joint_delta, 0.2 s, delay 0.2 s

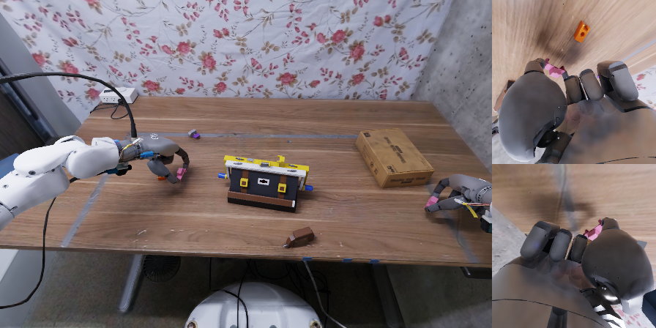R joints -99 -65 17 -120 -11 -41 11, 431 -480 42, 12 12 -99, -70 71 0, 40, tips -43 -136 237, -43 -189 238, -13 -138 139, 5 -143 129, 24 -149 124. L joints 47 56 22 -94 36 -20 -20, 532 232 48, -3 -17 -98, 99 -17 0, 40, tips -59 143 226, -59 194 226, -25 148 130, -6 153 123, 13 163 111. Camera 39 18 617, 69 2 -73, 1 -100 -1

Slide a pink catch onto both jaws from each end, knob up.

R538467460453510492516460t500500500i500501500r500500500 L510496481375485593423460t500500500i500500500
